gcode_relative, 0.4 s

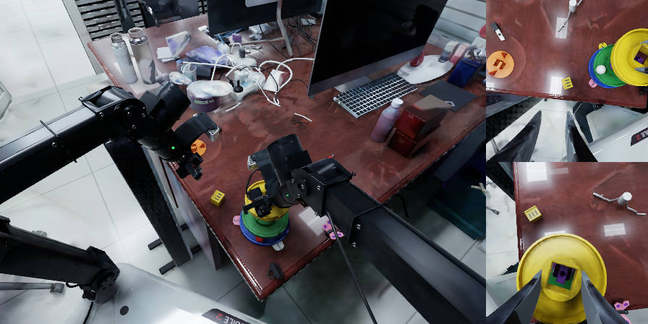R 297 3 133, 34 37 -86, 75 -66 0, 48. L 288 193 184, 40 -18 -90, -53 -85 -6, 32. Camera -43 -61 654, 61 24 -75, 36 -93 0

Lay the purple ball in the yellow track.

T1 G91 G1 X-0.1 Y0.6 Z-9.4 A0.0 B0.0 C0.0 S3.8
T2 G91 G1 X0.0 Y0.0 Z0.0 A0.0 B0.0 C0.0 S32.3
